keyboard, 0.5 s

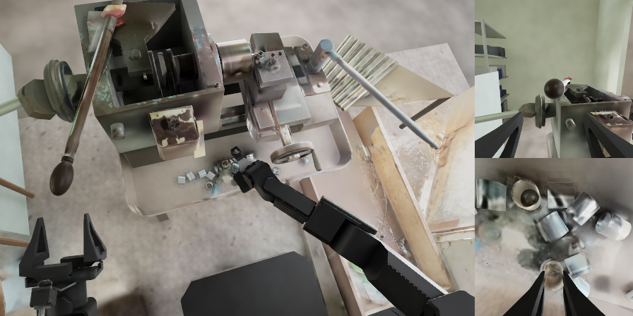R 169 1095 287, -8 98 18, 81 -4 58, 18. L -212 589 68, -11 -26 96, 99 0 12, 68. Camera 1797, 12 94 31, 99 -13 0

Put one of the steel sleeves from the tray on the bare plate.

R> d10 r74 s66 i14 j12 x4
